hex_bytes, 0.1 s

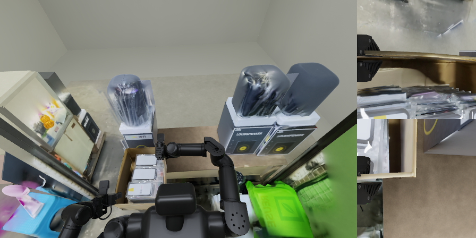R -133 1058 532, -1 96 27, 100 0 5, 7. L -437 1086 280, -1 91 41, 100 -1 4, 6. Camera 1329, -2 75 66, 100 3 0

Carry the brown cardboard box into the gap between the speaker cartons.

803812800800800800FFF7FA8147FF800800800FFF
